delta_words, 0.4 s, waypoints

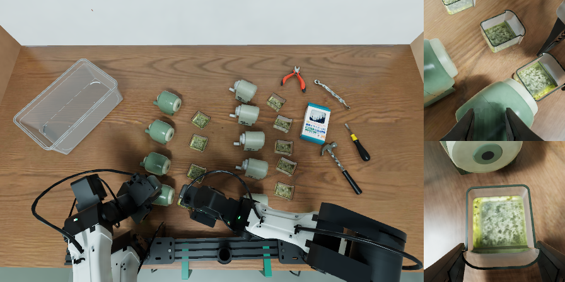R -64 767 79, -60 77 21, 34 2 94, 54. L -175 703 104, 52 72 45, 66 0 -75, 25. Camera 795, -1 94 35, 100 1 0

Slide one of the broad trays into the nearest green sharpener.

R left 12 down 3 away 3 tipaway 0 close 11 L left 8 down 21 near 13 tipnear 5 ccw 1 tipleft 4 open 1
